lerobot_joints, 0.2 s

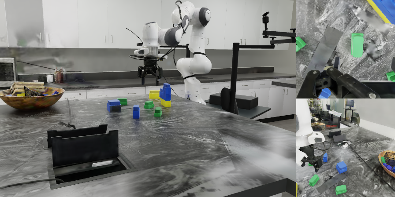R joints 2 -13 -2 -138 0 125 -12, 460 4 129, 0 0 -100, -19 98 0, 88. Camera 1552 961 325, -73 -65 -18, -67 75 1
{"j1.pos": 2.2, "j2.pos": -13.2, "j3.pos": -1.8, "j4.pos": -137.8, "j5.pos": -0.1, "j6.pos": 125.0, "j7.pos": -12.0, "grip.pos": 100}

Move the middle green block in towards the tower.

{"j1.pos": 2.1, "j2.pos": -12.9, "j3.pos": -1.8, "j4.pos": -137.7, "j5.pos": -0.2, "j6.pos": 125.1, "j7.pos": -12.0, "grip.pos": 100}
